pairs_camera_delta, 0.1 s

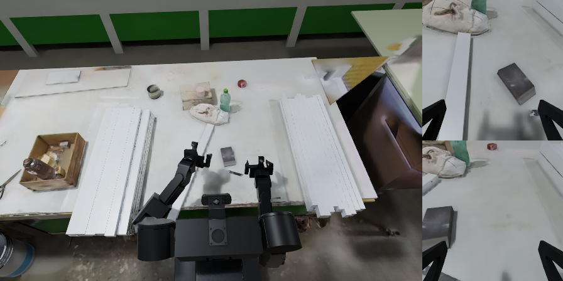R 248 117 1280, -1 -55 83, 100 -3 -1, 99. L -47 70 1272, 42 -35 83, 90 21 -37, 99. Camera 1273, -2 -55 -84

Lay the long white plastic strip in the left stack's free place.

R: grip=-1 | L: position x=+6 y=+21 z=+25 rotation rx=-8.4 ry=-3.4 rz=+7.1 grip=-1
